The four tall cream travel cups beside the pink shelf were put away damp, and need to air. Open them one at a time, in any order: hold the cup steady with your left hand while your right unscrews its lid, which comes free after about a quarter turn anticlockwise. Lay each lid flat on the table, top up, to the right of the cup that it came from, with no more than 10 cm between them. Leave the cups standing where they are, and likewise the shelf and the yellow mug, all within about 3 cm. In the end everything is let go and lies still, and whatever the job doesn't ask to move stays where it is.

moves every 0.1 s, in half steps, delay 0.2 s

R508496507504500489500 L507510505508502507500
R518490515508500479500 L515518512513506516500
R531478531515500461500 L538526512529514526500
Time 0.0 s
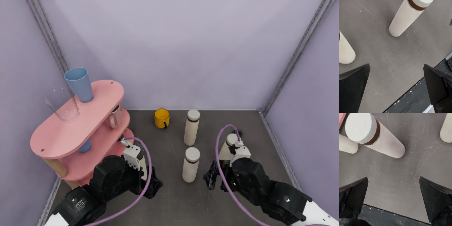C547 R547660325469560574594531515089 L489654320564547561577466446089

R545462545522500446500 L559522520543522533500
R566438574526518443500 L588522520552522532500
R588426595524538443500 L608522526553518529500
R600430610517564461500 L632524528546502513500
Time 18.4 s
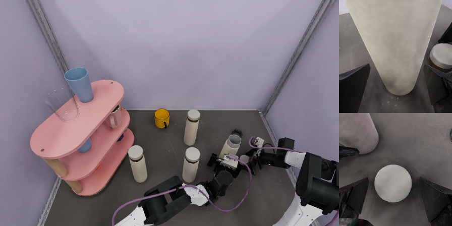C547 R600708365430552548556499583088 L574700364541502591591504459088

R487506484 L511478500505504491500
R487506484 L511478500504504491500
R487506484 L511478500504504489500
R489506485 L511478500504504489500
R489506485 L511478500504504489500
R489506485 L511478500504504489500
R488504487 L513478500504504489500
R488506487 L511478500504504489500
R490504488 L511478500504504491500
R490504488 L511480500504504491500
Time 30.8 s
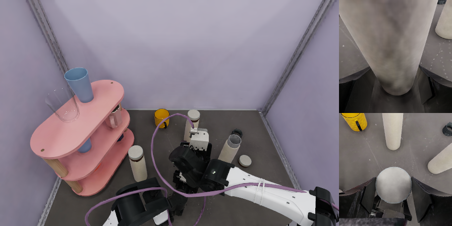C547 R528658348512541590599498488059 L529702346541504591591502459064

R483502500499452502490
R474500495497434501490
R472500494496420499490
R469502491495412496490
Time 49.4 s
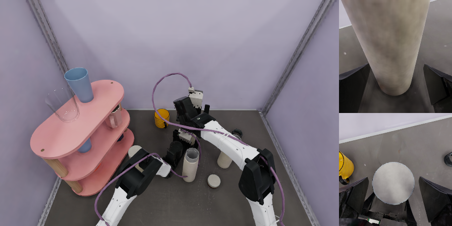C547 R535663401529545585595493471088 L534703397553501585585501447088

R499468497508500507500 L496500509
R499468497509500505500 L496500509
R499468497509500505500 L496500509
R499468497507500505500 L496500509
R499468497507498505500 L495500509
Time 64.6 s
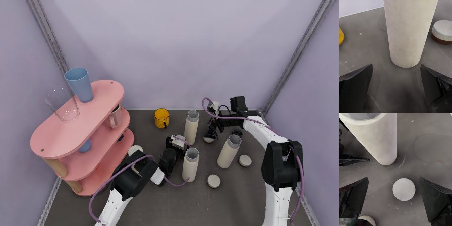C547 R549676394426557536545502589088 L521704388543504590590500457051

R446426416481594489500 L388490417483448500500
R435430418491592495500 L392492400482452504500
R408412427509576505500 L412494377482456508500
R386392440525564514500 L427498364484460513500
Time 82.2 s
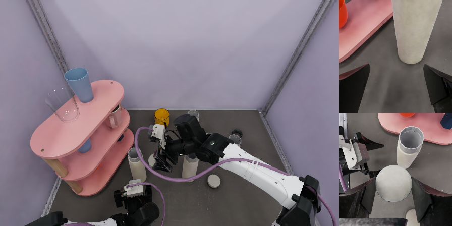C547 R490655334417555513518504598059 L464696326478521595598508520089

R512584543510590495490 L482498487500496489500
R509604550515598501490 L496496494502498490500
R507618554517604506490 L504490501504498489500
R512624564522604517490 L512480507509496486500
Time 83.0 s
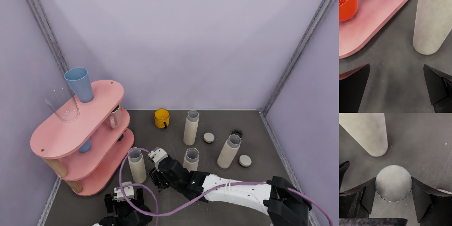C547 R494693338452559565579495562059 L458698322477527593597510521089

R511548538525542520490 L520468514516496485500
R511536528520530514490 L520468514516496485500
R512536519516522508490 L520468514516496485500
R515536512511516504490 L520468514516496485500
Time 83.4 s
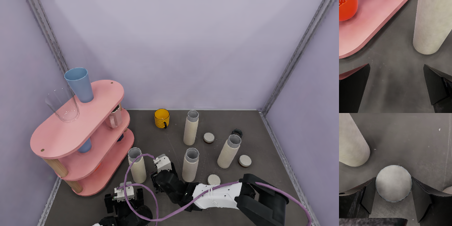C547 R494703343461549578589497546059 L458698322477527593597510521089

R516536508510514502490 L520468514516496485500
R519534505509512499490 L518468513514496486500
R520532503508512496490 L515470512513494488500
R520528503506510496490 L515470512513494488500
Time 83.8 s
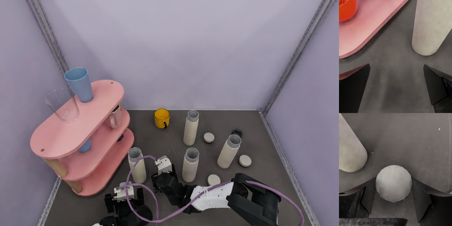C547 R494706344462546580590499544059 L458697322477526594597508521089

R520524503506510496490 L515470512513496488500
R516514504505508498531 L515470512513496488500
R511506506503506497531 L515470512513496488500
R511508504503506497526 L517470511513496488500
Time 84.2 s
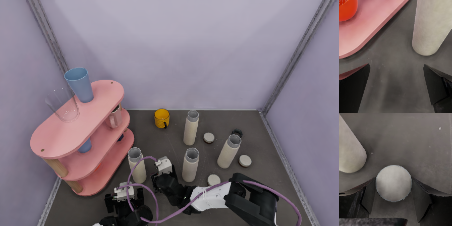C547 R494706344461545581590499543062 L458697322477526594597509522089

R511510504504506495500 L517470511513496488500
R511510504504506495500 L515470512513496488500
R513510505504506495500 L515470512513494488500
R511510504504506495500 L515470512513494488500
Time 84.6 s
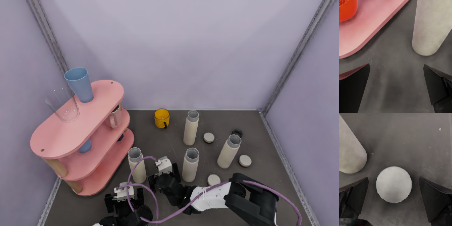C547 R494706344461545581590499543088 L458697322477526594597509522089

R513508505504506495500 L517470511513496488500
R511510504504506495500 L515470512513496488500
R511510504504506495500 L515470512513496488500
R513510505504506495500 L515470512513496488500
R511510504504506495500 L517470513513496488500
R513510505504506495500 L517470511513496488500
R511508504504506495500 L517470511513496488500
R511510504504506495500 L517470513513496488500
R513510505504506495500 L515470512513496488500
R513510505504506495500 L517470513513496488500
R513510505504506495500 L517470511513496488500
R513510505504506495500 L517470511513496488500
R511510504504506495500 L517470513513496488500
R511508504504506495500 L515470512513496488500
R511510504503506497500 L517470513513496488500
R512510502501506496500 L517470513513496488500
R510510502501506496500 L517470511513496488500
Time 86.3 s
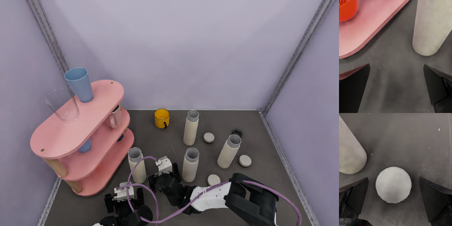C547 R494706344462544581590499543088 L458697322477526594597509522089

R512512502502506494500 L517470511513496488500
R512512502502504494500 L517470513514496486500
R510510502501504496500 L517470513513496488500
R510500502501504496500 L517470513513496488500
R510488502501504496500 L517470511513496488500
R507470503 L517470511513496488500
R507452503 L517470513513496488500
R505422493501494498500 L517470513513496488500
R502396484500486500500 L517470513513496488500
R506372455501472496500 L517470511514496486500
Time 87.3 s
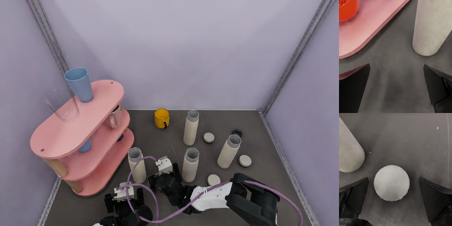C547 R495704344463546581590498543088 L458697322476526594597509522089

R509362431500460489500 L517470511513496488500
R524354430502474484500 L517470513513496488500
R536354439501490479500 L517470513513496488500
R533352470495500485500 L517470513513496488500
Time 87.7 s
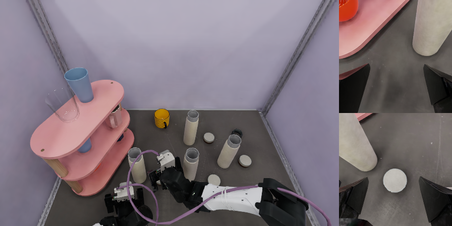C547 R496682338452543576584500554088 L458697322476526594597509522089

R529358496489502489500 L517470511513496488500
R533374521490500488500 L517470511513496488500
R535390532492496486500 L517470513511496487500
R533424532496498488500 L517470513511496487500
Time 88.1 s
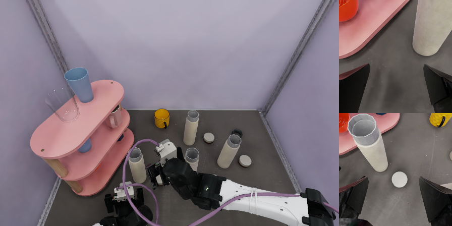C547 R495654335449542575583500556088 L458697322476526594597509522089

R522452526498498489500 L517470511513496488500
R513488511496496488500 L517470511513496488500
R507508505496496488500 L517470511513496488500
R507518505498500489500 L517470513511496487500
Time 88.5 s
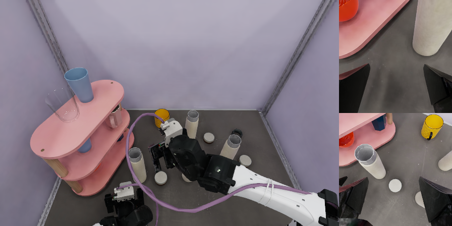C547 R498640340449541575583502555088 L458697322476526594597509522089

R507520505500502489500 L517470513511496487500
R504518506501502492500 L517470511511496487500
R504518506501502492500 L519470511513496488500
R504518506501502492500 L519470511511496487500
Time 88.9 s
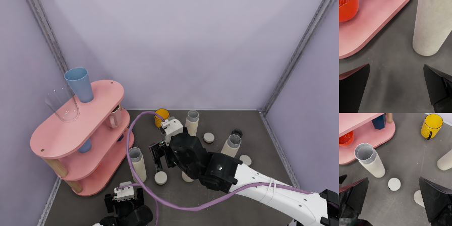C547 R498640340449543575583501556088 L458697322476526594597509522089

R504518506501502492500 L517470513514496486500
R504518506501502492500 L518468513514496486500
R504518506501502492500 L519468511514496486500
R504518506501502492500 L519468511514496486500
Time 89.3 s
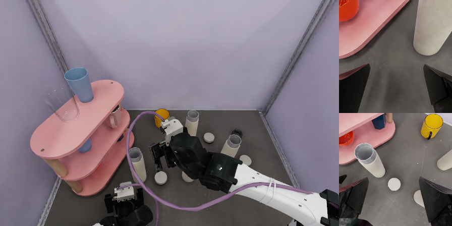C547 R498640340449543575583501556088 L457698322476526594597510522089

R502516505500504494500 L518468513514496486500
R503514503500502496500 L518468513514496486500
R504512501 L518468513514496486500
R502510501 L518468513514496486500
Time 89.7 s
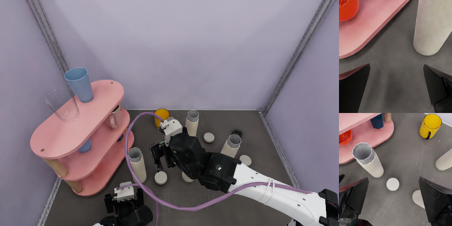C547 R499641341450543575583499556088 L457698322476526594597510522089

R502510501 L518468513514496486500
R502508501 L518468513514496486500
R502508501 L519468511514496486500
R502508501 L519468511514496486500
R502508501 L519470511512496485500
R502508501 L519472511512498485500
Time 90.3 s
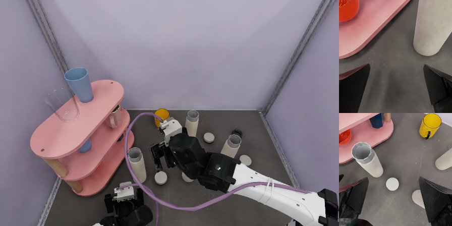C547 R499641341450543575583499556088 L457697322476525594597510523089

R502508501 L519472511512498485500
R502508501 L519474511511498487500
R502506501 L517474511511498487500
L515476510509498488500
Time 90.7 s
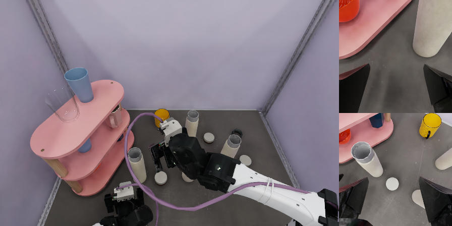C547 R499642341451544575583498556088 L458697322476525594597508523089

L515476510509498488500
L516476508509498488500
L516476508509498488500
L516478508509498488500
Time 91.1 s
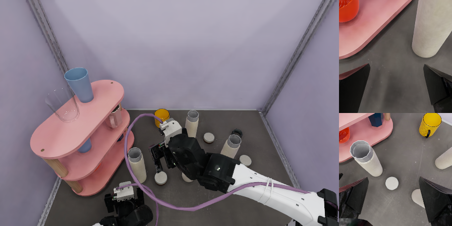C547 R499642341451544575583498555088 L458697322476525594597508523089

L515476510508498490500
L515478510508498490500
L515476510508498490500
L516476508508498490500
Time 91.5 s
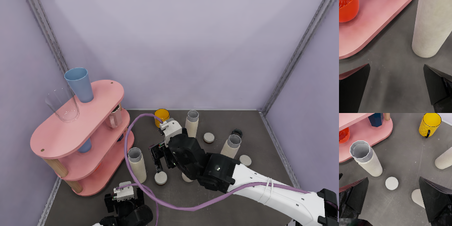C547 R499642341451544575583498555088 L458697322476525594597508523089

L516476508509498488500
L516478508508498490500
L514478507508498490500
L514478507508498490500
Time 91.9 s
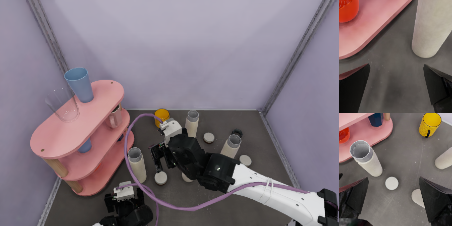C547 R499642341451544575583498555088 L458696323476525594597507523089

L514478507508498490500
L514478507508498490500
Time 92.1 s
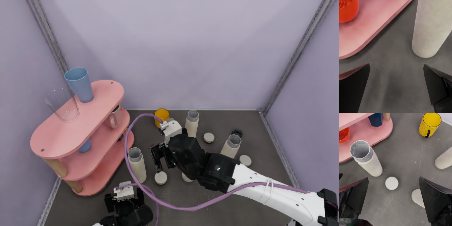C547 R499642341451544575583498555088 L458696323476525594597507523089

done
